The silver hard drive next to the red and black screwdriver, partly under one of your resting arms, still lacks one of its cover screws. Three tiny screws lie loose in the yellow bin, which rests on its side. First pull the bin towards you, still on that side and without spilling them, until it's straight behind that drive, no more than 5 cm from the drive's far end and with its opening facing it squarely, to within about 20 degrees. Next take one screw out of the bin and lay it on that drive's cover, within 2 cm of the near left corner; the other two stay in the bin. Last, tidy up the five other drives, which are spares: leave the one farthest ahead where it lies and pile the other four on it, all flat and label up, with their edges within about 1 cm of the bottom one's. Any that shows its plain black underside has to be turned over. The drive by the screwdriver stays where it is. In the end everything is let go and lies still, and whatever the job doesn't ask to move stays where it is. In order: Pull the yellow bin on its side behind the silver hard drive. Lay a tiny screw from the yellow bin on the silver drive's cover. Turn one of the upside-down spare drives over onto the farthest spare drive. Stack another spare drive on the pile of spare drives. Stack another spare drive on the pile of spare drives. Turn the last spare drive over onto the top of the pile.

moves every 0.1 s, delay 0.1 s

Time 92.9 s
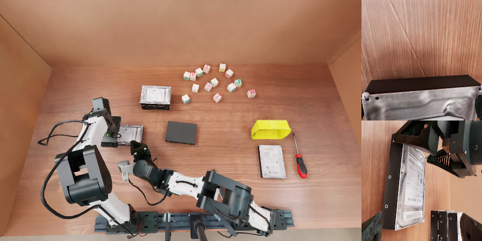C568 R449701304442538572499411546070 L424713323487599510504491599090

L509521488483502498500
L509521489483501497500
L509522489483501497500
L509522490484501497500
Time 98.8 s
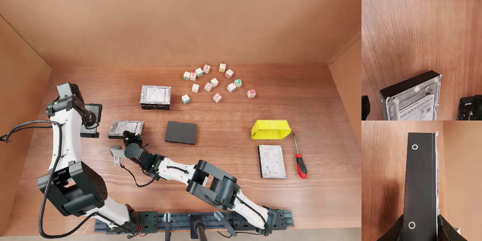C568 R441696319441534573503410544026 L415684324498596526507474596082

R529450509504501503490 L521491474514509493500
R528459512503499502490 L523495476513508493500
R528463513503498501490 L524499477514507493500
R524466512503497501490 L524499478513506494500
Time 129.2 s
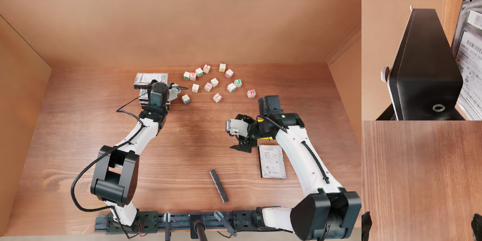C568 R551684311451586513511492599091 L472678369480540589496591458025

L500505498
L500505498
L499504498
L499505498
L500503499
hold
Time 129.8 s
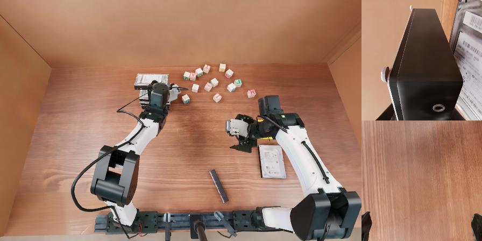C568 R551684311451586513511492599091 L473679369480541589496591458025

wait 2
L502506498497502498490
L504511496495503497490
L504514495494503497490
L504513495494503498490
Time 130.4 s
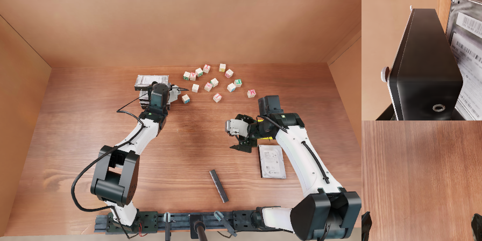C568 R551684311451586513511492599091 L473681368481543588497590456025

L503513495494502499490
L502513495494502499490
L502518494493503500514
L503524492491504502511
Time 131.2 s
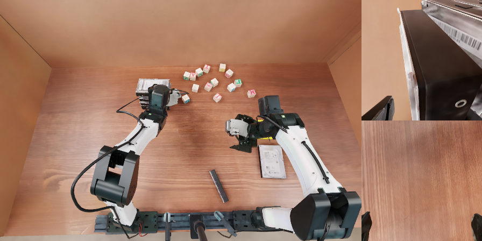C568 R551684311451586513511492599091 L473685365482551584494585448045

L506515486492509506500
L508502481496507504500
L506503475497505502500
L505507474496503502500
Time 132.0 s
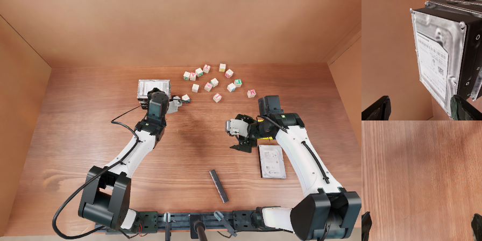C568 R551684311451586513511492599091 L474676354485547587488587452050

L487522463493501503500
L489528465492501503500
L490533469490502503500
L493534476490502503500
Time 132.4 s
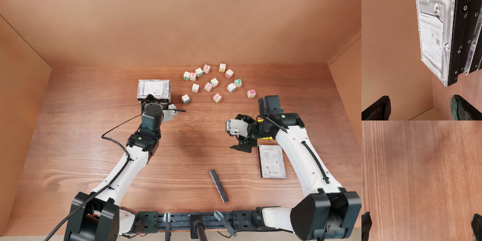C568 R551684311451586513511492599091 L470672343484543589489589455050

L495536480489502504500
L495540482488502504500
L495540484487502504500
L496539485487502504500
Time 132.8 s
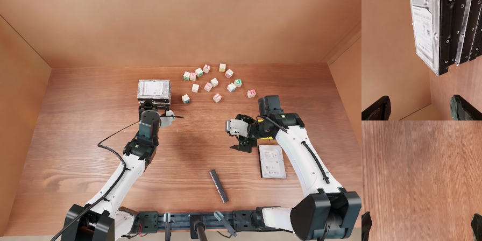C568 R551684311451586513511492599091 L468673338484544589489588455050

L496538486488502504500
L496540486487502504500
L496540486487502504500
L496539487487502504500
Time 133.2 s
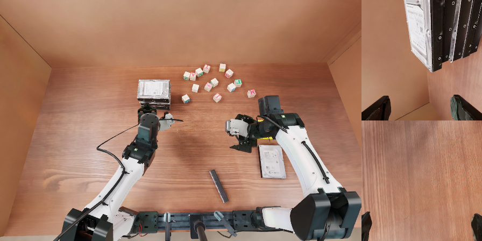C568 R551684311451586513511492599091 L467674335484544588489588454050

L497537488487502504500
L498537490488502504500
L499536491488502504500
L499535492488502504500
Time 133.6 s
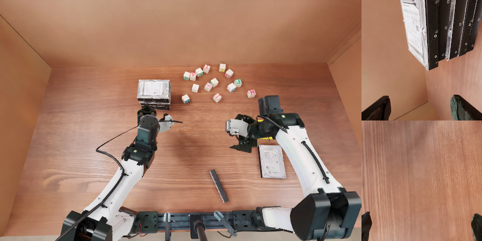C568 R551684311451586513511492599091 L467675334484545588488587453050

L498534493489502504500
L498534493489502504500
L500530494490502503500
L501523497492502502500
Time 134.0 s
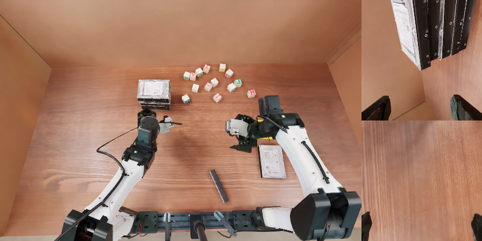C568 R551684311451586513511492599091 L467679333483549586487585449050

L502514499495502501500
L501507500
L501503500
L500502500
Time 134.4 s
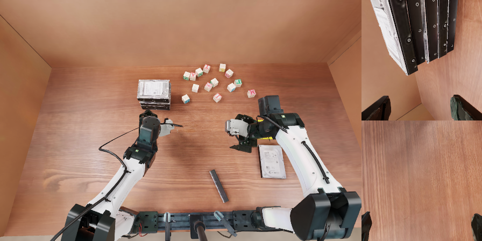C568 R551684311451586513511492599091 L467683332484553583484582445050

hold
hold
hold
hold
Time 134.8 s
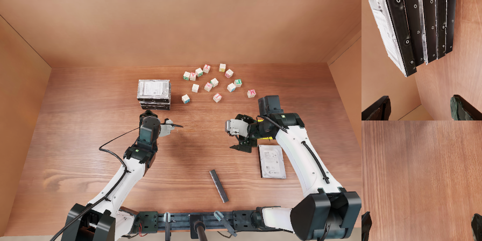C568 R551684311451586513511492599091 L467683332484553583484582445050

hold
hold
hold
hold
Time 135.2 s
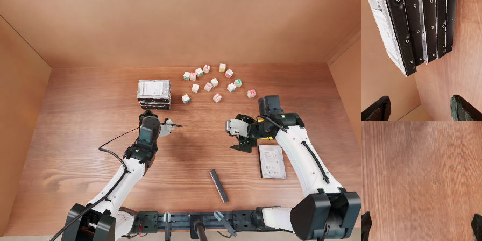C568 R551684311451586513511492599091 L467683332484553583484582445050

hold
hold
hold
hold
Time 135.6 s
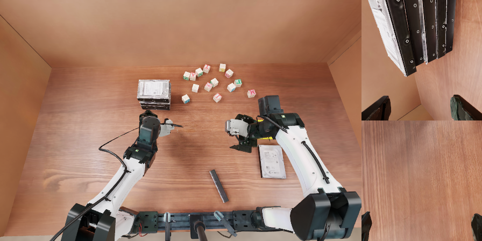C568 R551684311451586513511492599091 L467683332484553583484582445050

hold
hold
hold
hold
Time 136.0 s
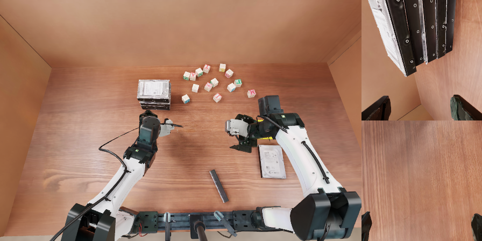C568 R551684311451586513511492599091 L467683332484553583484582445050

done
